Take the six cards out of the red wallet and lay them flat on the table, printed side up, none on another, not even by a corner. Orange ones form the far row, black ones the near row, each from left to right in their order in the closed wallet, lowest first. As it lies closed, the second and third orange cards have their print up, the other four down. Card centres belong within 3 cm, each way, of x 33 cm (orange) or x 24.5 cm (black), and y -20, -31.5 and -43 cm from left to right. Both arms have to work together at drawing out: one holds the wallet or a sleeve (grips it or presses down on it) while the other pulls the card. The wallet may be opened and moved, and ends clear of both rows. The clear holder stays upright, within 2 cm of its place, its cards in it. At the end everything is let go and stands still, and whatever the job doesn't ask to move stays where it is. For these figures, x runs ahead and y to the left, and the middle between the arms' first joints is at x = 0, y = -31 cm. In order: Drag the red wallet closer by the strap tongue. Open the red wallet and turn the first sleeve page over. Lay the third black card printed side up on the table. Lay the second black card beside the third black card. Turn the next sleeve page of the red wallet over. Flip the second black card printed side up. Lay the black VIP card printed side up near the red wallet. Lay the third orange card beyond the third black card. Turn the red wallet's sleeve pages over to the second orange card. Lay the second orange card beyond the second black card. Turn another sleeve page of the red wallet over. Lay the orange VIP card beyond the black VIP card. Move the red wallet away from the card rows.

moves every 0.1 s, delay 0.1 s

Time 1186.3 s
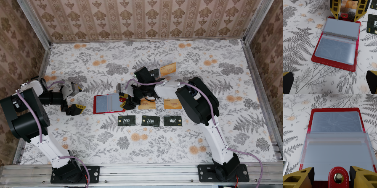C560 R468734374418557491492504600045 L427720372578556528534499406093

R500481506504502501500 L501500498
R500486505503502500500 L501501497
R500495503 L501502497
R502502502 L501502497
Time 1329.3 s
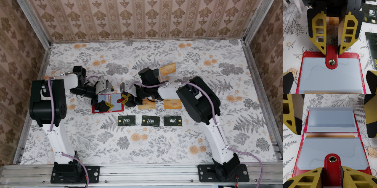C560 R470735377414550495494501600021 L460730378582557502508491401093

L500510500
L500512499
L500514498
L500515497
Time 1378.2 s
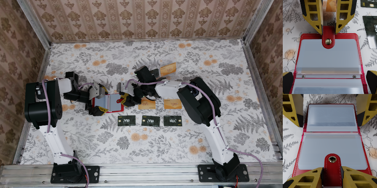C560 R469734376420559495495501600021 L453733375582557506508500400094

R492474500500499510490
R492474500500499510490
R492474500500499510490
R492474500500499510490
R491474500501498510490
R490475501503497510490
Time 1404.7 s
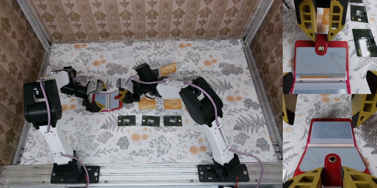C560 R468727378415553497497501600021 L452724374583555499504493400094

R500499496 L498503506503500502500
R500499497 L498503505
R500500496 L498504505
R500499497 L499503505
R500499497 L499503505
R500499497 L499503504
R500500496 L499503504
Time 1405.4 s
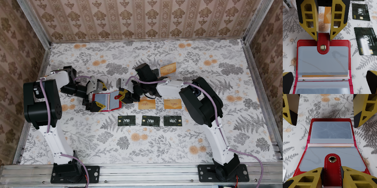C560 R467727378415553497497501600021 L452724375583556500504495400094

R500500496 L499503504
R500500497 L499503504
R500500497 L499503504
R500500497 L499503503
R500500498 L499502502
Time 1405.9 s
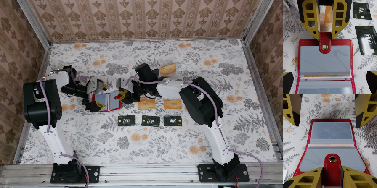C560 R467727377415552497497501600021 L452724376583556501503496400094

R500500498 L500502501
R500500498
R500500498
R500500498 L493497499493490499460
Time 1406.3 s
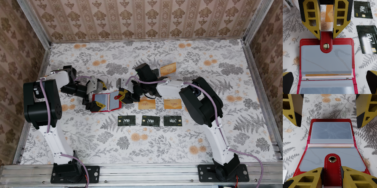C560 R467727377415552497497501600021 L452724376582557501503497400094

R500500498 L486494497486480499460
L480490495481472498460
L478487493479468498460
L480488494478467498460
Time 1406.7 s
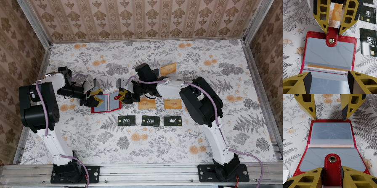C560 R467727377415552495496502600021 L447722376582557510521486403037

L481491494477466497473
L482496495475467495491
L482500497474467493500
L484503498474468492500
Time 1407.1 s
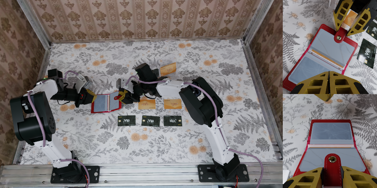C560 R467727377415552495495502600021 L441718374578559523550466420000

L485505497474468492500
L486504497475468491500
L485503498475468491500
L485504499475468491500
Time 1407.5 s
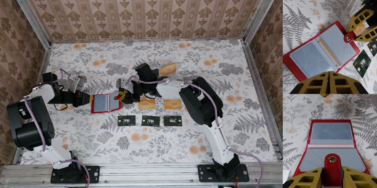C560 R467727377415552495495502600021 L437719373574560531567444451000

L486506499476468492500
L489509499476468490500
L490510499477468489500
L492512501478467488500
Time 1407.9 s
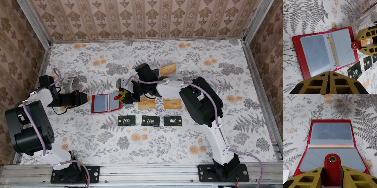C560 R467727377415552495495502600021 L433721372569562538570430488000

L493514502479467487500
L495515503480467487500
L495515505481467487500
L496509506488476491500
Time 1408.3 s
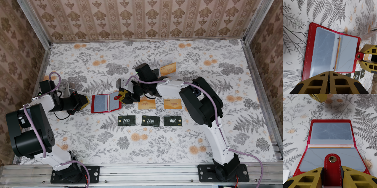C560 R467727377415552495495502600021 L432725371564564543558423527000

L496503506495485496500
L496499506500492499500
L498499504502496501500
L499501502
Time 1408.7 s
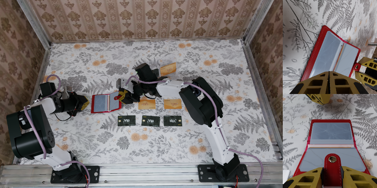C560 R467727377415552495495502600021 L431726372561564547548423543000

L499502501
L500502500
L500502500
L500502500
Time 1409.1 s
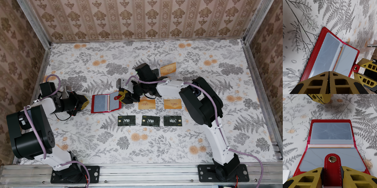C560 R467727377415552495495502600021 L431726372560564548547423543000

L500502500
L500502500
L500502500
hold
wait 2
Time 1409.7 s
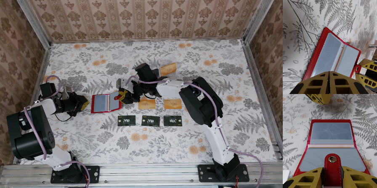C560 R467727377415552495495502600021 L431727372559564549548423543000

hold
hold
hold
hold
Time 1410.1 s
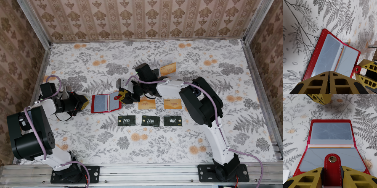C560 R467727377415552495495502600021 L431727373559564549548423542000

L503506501
L505512502
L506517504
L505520505
L503519505
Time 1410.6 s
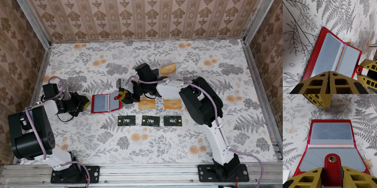C560 R467727377415552495495502600021 L433729373559563550549423540000

L502518504499499500500
L501515504
L501515504
L500515502
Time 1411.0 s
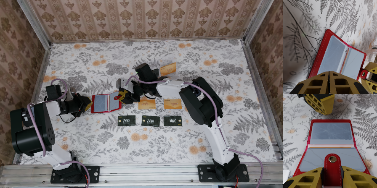C560 R467727377415552495495502600021 L434732374559563550549423540000

L500516501
L499516500
L499517500
L500514500
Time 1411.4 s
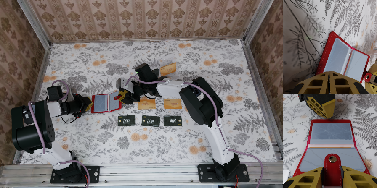C560 R467727377415552495495502600021 L434734374559563551549422540000

L500511500
L500509499
L500509499
L500509498
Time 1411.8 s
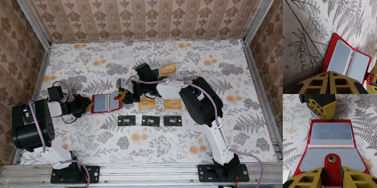C560 R467727377415552495495502600021 L434735375559563551549422539000

L500509498
L500509498
L500509498
L500509498
L500509498
L500508498
L500504499
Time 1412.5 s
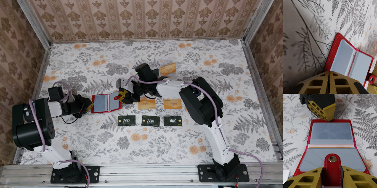C560 R467727377415552495495502600021 L434737374559564550549423541000

hold
hold
L499502500
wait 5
R498496500 L500503500
R495491499500501499490 L500504500
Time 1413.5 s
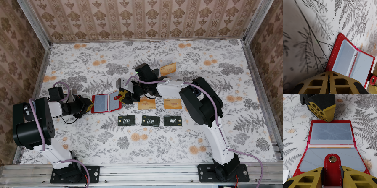C560 R467727377415552495495501600021 L434737374559564550549423541000

R493487499500501498490 L500504500
R491485498500501497490 L499504499
R488484498500502496490 L499504498
R487485497500502495490 L499504498
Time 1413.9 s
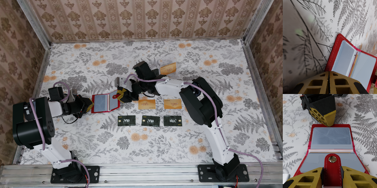C560 R465724377415552494494501600021 L434737375559563550548422540000

R486486497500502494490 L499504498
R486489497500502493490 L499504498
R486492497500502492490 L499504497
R487496497500502491490 L499504498
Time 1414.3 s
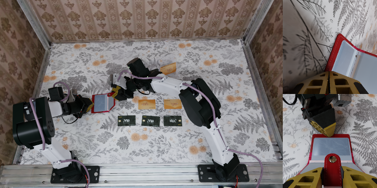C560 R460718377416554495494501600021 L434737375559563550548422540000

R492499498500502492490 L499504498
R493502498500502492490 L499504498
R495503498500502493490 L499504498
R494503498500502493490 L499504498
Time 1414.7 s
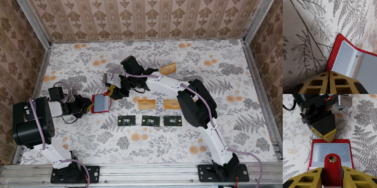C560 R456716376419558495494500600021 L434737375559563550548422540000

R497504498500502494490 L499504497
R497504498500502494490 L499504498
R496504498500502494490 L499504497
R494503498500502494490 L499504497
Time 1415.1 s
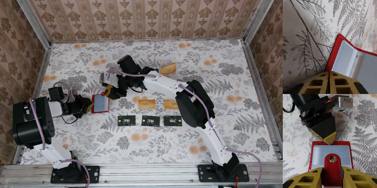C560 R454715376420560495494500600021 L434737375560563550548422540000

R495504498500502494490 L499504497
R498505498500502495490 L499504497
R500505499500502495490 L499504497
R502506499500502496490 L500504497
